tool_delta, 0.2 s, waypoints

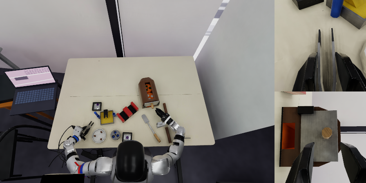R 135 971 317, -72 1 70, 0 -100 1, 37. L -371 1049 208, 44 51 74, 86 -2 -51, 25. Camera 1069, 0 90 43, 100 0 0

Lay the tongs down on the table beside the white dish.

R499500501500500499499 L497498501501500501498
